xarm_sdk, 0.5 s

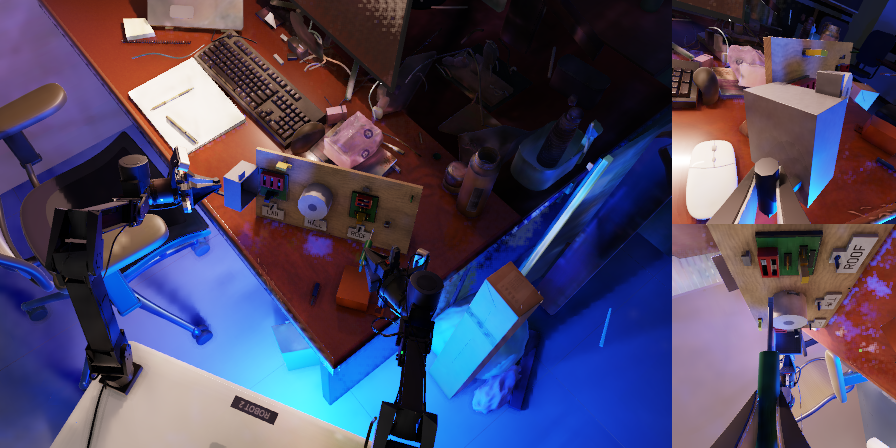R 384 -123 184, 57 79 -22, -34 -1 -94, 15. L 454 284 128, 61 -77 -17, -72 -63 28, 15. Camera -153 -269 1244, 47 19 -86, 37 -93 0
right.set_servo_cartesian([384.2, -123.2, 183.9, -102.9, 15.0, -39.3])
right.set_gripper_position(143)
left.set_servo_cartesian([454.3, 284.4, 128.5, 121.6, -70.7, 8.1])
left.set_gripper_position(143)

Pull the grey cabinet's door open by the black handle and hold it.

right.set_servo_cartesian([384.4, -123.2, 184.0, -102.8, 15.0, -39.4])
right.set_gripper_position(0)
left.set_servo_cartesian([457.9, 288.4, 126.0, 122.9, -70.8, 7.3])
left.set_gripper_position(288)
